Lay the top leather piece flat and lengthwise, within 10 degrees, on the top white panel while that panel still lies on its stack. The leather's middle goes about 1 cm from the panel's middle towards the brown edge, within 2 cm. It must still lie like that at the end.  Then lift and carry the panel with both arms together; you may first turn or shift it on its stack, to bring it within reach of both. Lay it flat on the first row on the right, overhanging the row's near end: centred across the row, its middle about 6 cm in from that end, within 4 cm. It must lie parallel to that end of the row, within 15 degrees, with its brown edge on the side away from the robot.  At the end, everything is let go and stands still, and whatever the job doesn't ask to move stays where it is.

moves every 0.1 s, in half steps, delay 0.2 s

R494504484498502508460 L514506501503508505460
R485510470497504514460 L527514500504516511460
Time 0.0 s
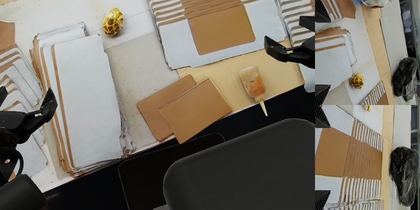C581 R579663333458558570587503550108e605650211 L421660292502557582600502496108e456651174

R478516454493504519460 L542528496505524515460
R474518444492506525460e466482434 L548532495506528518460
R475520441492508525460e481468424 L551538492504528519460e487456433
R482524438491508522469 L553538494506528520460e473452440
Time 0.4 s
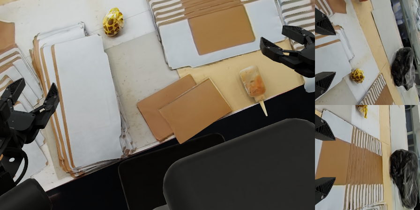C581 R573665325452554569586517548062e600648202 L428662293509552585597514481063e457647167

R480524438488506524482 L555536493506532520460
R482528438489506522494 L553538492504530517465
R482528438489508522500e528422425 L550534496504530519477
R477530433488506524500e524420432 L552534496506530520491
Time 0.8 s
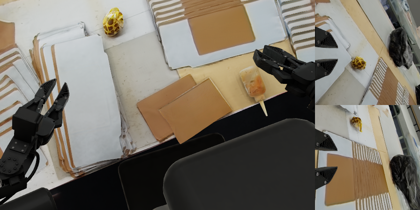C581 R568668314446549569584534542031e600638188 L438668292519549585588530463009e454640158

R475532432488504524500 L552532496507530520500
R473532434488506524500 L552534496506530520500
R470526435490506526500e512430458 L552532496506530520500
R471528433488506526500e515434464 L552530498507530520500
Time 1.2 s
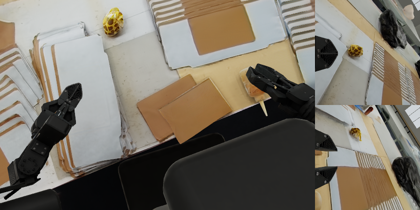C581 R564672304441543568579548537031e603626177 L447673292529549583574543449000e449637156

R471530431488506524500 L552530498507530520500
R468524435490504526500 L551528500507530520500
R470524435490506526500e504456482 L551526500507530520500
R472524438490506524500e510460486 L551526500507530520500
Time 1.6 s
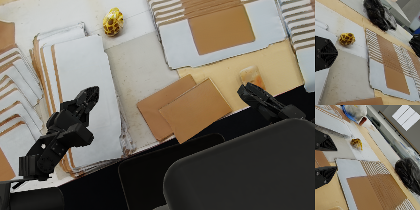C581 R557676290436535569569566530031e603614169 L459679292540550577552557437000e442635158

R469526433488504526500 L551526502508530518500
R470524437490506526500 L551526502508530518500
R471522440490506526500e505478495 L551526502507530520500
R469522439490506526500e515482499 L551524502507530520500
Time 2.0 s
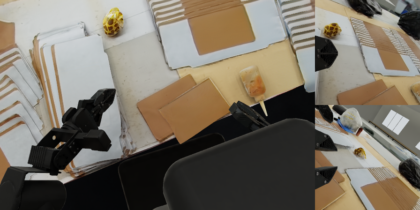C581 R552680278434527570557579523031e603607167 L470685292548552570528567431000e435636163

R468522437490504524500 L551524502509530521500
R468524437490506524500 L551524502509532521500
R473524442490508524500e507502504 L553526502507532520500
R474528444490506526500e520510511 L551526502509530521500
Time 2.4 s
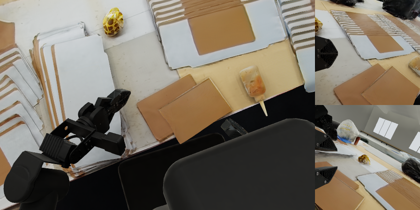C581 R547683268432520570544588517031e603605166 L479689292554555564506573432000e431637169

R472534444492502527500 L551528502509530521500
R475538451492506525500 L551530502508530518500
R481548460492506525500e506544520 L550532504507530520500
R484556465492506525500e515556530 L551534502509530521500
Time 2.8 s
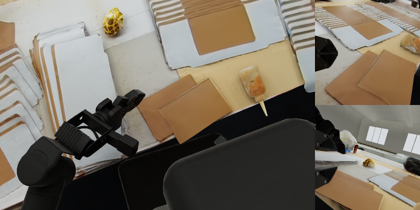C581 R542689257432512572528596510031e604608167 L489695292558560555480576438000e428640178

R489562477493502521500 L549530503508528516500
R491558487494502517500 L540526503507524514500
R497550495497504514500 L532522504505518514500
R497528497498502508500e520534529 L520512503502510507500
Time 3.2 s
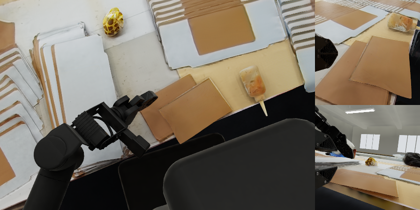C581 R540701251434505575511599503031e604618172 L499703292560566545456574450000e429644187

R498524500499500506500e531528532 L516510502503510505500
R495524495498498508500 L514512501502510507500
R495524497498500508500 L518510502503508505500
R496520499 L516508502503508505500
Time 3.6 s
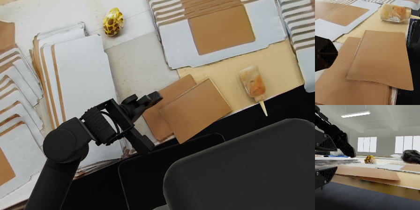C581 R540707250435502576505600502031e606625177 L503706292560568542448573455000e430646192

R498516500499502504500e520520527 L512508501501506504500
R498512500e526518529 L510506502501506502500
R491510494499496504500 L510506500501506502500
R495510497 L508506502501504502500
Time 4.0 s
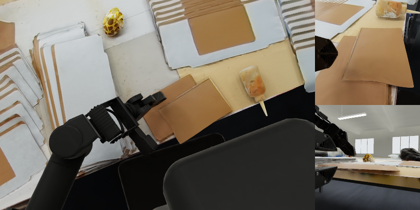C581 R541711251436501577503600501031e607628180 L505707292559570540444572458000e430647194

R500512498499500504500 L510506500501504502500
R500508500e510512519 L506504501
R498504500e513508515 L504500501
R495500497
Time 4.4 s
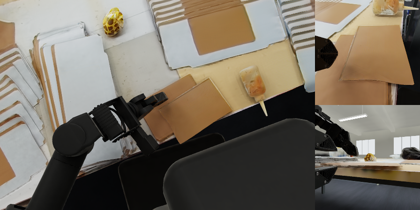C581 R540713250436500577500600500031e608631183 L507709292559570539442571461000e431647195

hold
hold
hold
L502504500
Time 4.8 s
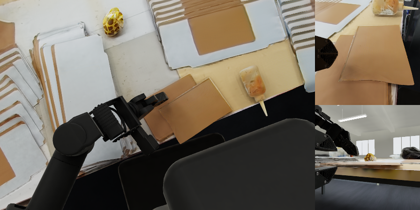C581 R540713250436500577500600500031e609631184 L507709292559570539442571461000e431647196

L500510500
L500512500
L498512500
L500512500
L500512500
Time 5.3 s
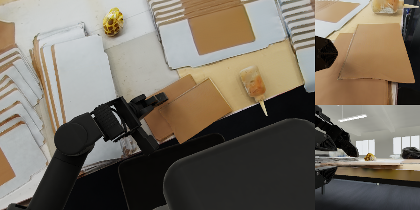C581 R540713250436500577500600500031e609632185 L507710292559570539442571461000e431648196

L500512500
L500508500
L500510500
L501510502
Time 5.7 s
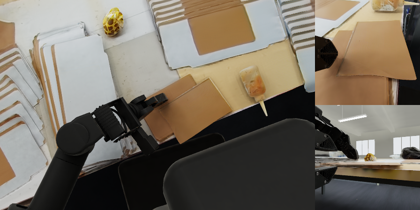C581 R540713250436500577500600500031e609632185 L507713292559570539442571461000e432648196

L500510500
L500500500
L500500500500500500500
hold
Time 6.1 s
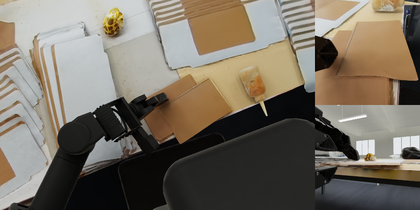C581 R540713250436500577500600500031e609632185 L507713292560570539442572461000e432648196

hold
L501502496
L502502490
L508502473500490500500
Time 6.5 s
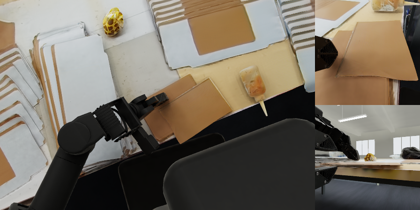C581 R540713250436500577500600500031e609632185 L507713292560570540442572461000e432648196

L512502460500482500500
L519504445498480500500
L516504448498480500500
L513504462497488497500
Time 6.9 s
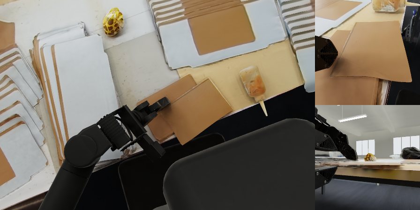C581 R540713250436500577500600500031e609632185 L509713288556569545445572458000e434648189

L503472486
L493442511
L495454513
L496484507
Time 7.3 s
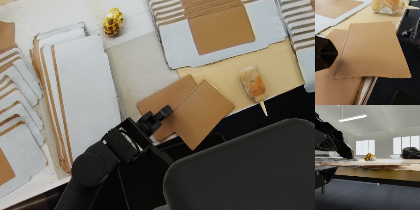C581 R540713250436500577500600500031e609632185 L511710283554570547449572452000e436646181

L496500501
L496500501
hold
hold
hold
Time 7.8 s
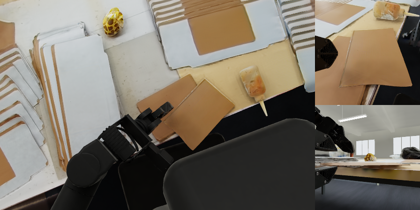C581 R540713250436500577500600500031e609632185 L510706284554569548449572453000e435645180

hold
R493504513 L473492494500492500500
R488506524 L447484487500486502500
R482504533 L437484479500482502500
R478502532 L436480476500482500500
R477500529e505516522 L440484475498484500500
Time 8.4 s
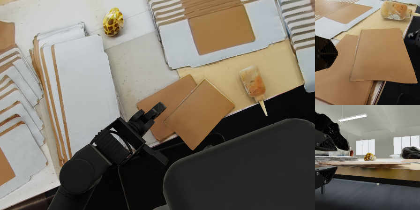C581 R539714253436500576501600500031e609633186 L503704283549570552452572450000e432642177

R477498529e509516525 L437484479498482500500
R475498529 L435482478500482500500
R477496529 L438484477500484500500
R486496517500500500482 L438484477498482500500
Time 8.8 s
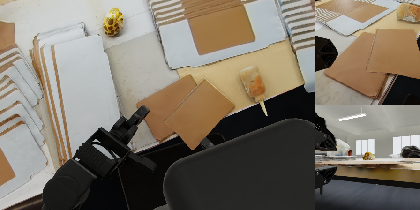C581 R534714259436500577501600500031e609636189 L488699280541569559460572443000e428632167

R493494504500500502482 L434482476498482500500
R499498498500500502486 L438482477498484500500
R499502498500500500482e511504513 L437484479498482501500
R499508498500500500486e510508517 L435482478500482502500
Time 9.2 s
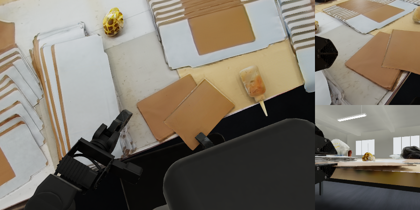C581 R532714262436500577500600500016e609637190 L476695277535569563467572439000e425624160

R496508499500498500492 L438482477500482500500
R500506500 L436484476498482500500
R502504500 L433482478498482500500e507458469
L435484480498482501500
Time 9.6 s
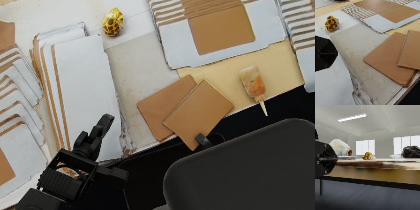C581 R532715261435500576500600500002e610638192 L463691273527570567474572435000e425615154

R499482506500498500499 L433484480498482501500
R498462510500494500499e539482507 L431482479500480500500
R498454510500494500499e546476507 L435484480500482500500
R491446510499492498499 L435488478500482500500
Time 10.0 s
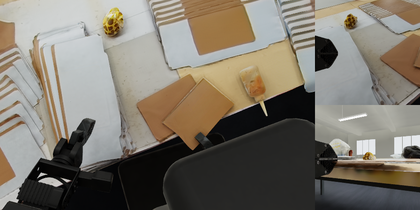C581 R532711263434500575500600500002e613636193 L448686270516570570484571432000e428608147

R485434513499488498499 L431490477500482502500
R486430515500486498499 L431494477498480501500
R468446515499482498499 L431496477498480500500
R449458517497480495499 L427498477498480500500
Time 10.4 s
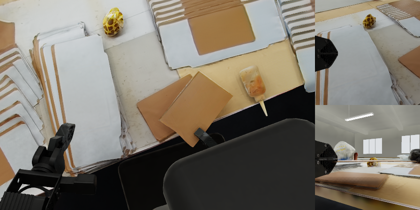C581 R529700265428502569502600499002e622632196 L435684266507570571493571430000e433604143

R444462520499478498499 L429500477500482502500
R437472516500478498499 L431502479500482502500
R432484517500478498499e495526530 L431506479500480500500
R428488516499478498499e489530530 L431506479500480500500
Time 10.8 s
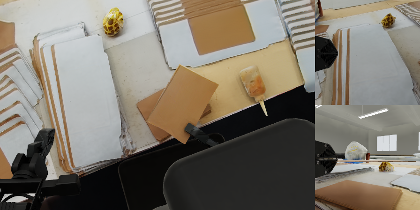C581 R519694268419506559506600498002e627631201 L423683263499570571501571430000e436603141

R431490523499480496499 L429506479500480500500
R429488522500478498499 L427506480500480502500
R428488518500478498499 L428506481500480502500
R430492518500478498499 L460502488500488500500
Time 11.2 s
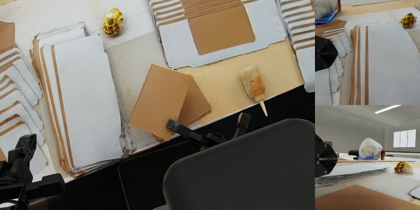C581 R503692270410510542510600498002e625637209 L407685259488571570511571430000e438603140

R426494517499478498499 L485502494
R427496520499478498499
R427494520499478498499
R427500520499478496499
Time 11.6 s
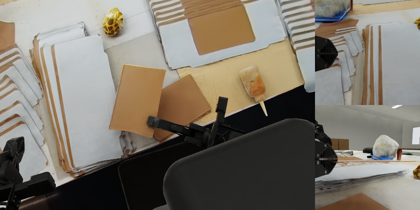C581 R489692272404513527513599499002e619645220 L402685257484571569515571431000e438604140

R426500517500478498499e443536556
R426500517500478498499e437534559
R427502522499478498499
R433500521499480498499
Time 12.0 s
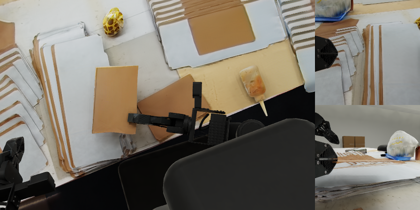C581 R474694274402516510516599500002e609652231 L402685257484571569515571431000e438604140

R456500514500488498499
R465500510500490498499
R466504506499490498499
R465500510498490500499
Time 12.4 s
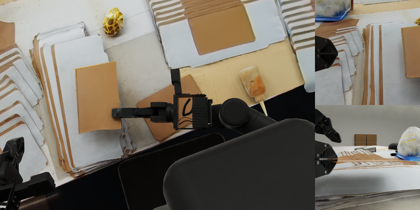C581 R465694277402518500518598502002e600655241 L402685257484571569515571431000e438604140

R472502506498492500499
R476502507498494500499
R481500504498494500499
R485500503
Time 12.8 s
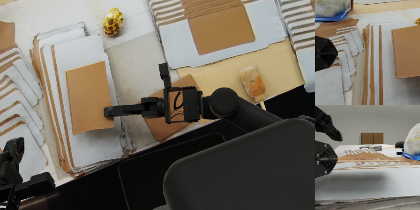C581 R459695278402519493519598502002e594656247 L402685257484571569515571431000e438604140

R487500503500496498499
R485502501e493494529
R485500505500496500499e495494532
R492504500
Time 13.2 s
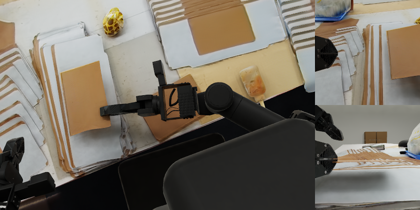C581 R456695278402520490520598502002e591656250 L402685257484571569515571431000e438604140

R495500503
hold
hold
hold
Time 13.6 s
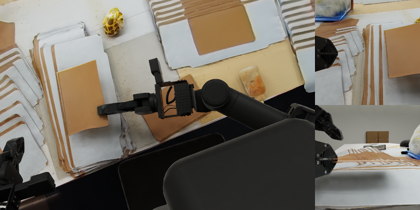C581 R455695279403520489520598503002e590655254 L402685257484571569515571431000e438604140

hold
hold
hold
hold
hold
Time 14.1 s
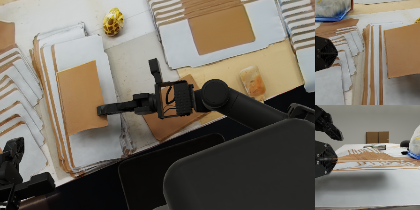C581 R454695279403520489520598503002e590655254 L402685257484571569515571431000e438604140

R500512502
R499522506500504500499
R497534505
R496540501
R496528501500502490514
R496508501501502480514
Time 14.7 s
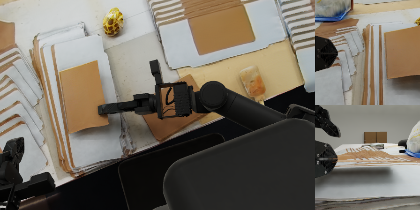C581 R454701280402519490519598502002e589655254 L402685257484571569515571431000e438604140

R494494499501500478518e506496510
R496494501504500476511e503496515
R496496499504498476508
R495494497503498478500
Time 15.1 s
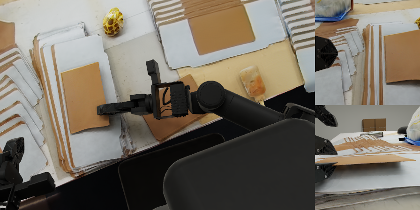C581 R454703280407536492536593503019e588655255 L402685257484571569515571431000e438604140

R510494502503500488500
R527494506
R545500511
R549496512
